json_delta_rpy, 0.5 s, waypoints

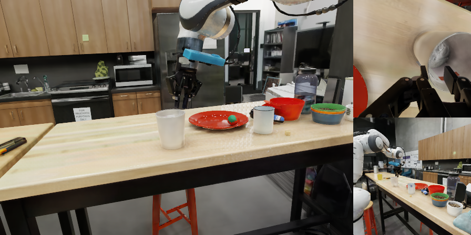R 622 205 139, 0 23 -97, 8 97 23, 30. Camera 22 625 307, 80 -53 -28, -57 -82 -6

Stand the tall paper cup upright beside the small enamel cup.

{"arm": {"position": {"x": -4.1, "y": 1.7, "z": -38.8}, "rotation": {"roll": -0.1, "pitch": -0.8, "yaw": -0.3}, "grip": 0.31}}
